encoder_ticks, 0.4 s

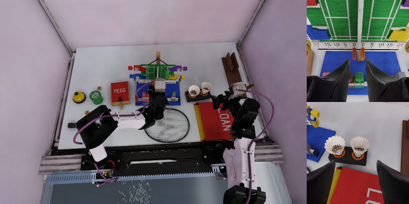R joints -16 29 20 -4 -31 -8, 261 -291 189, 95 27 -17, 27 -96 0, 70. L joints -60 100 48 40 -56 -9, 333 11 166, 99 -5 -11, -5 -100 -2, 24. Camera -184 38 978, 47 -1 -88, -4 -100 -2
1863,2377,2279,2002,1696,1959,70,1368,3186,2599,2502,1408,1943,24

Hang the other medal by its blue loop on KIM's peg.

1863,2377,2279,2002,1696,1959,70,1306,3316,2754,2468,1330,1939,24
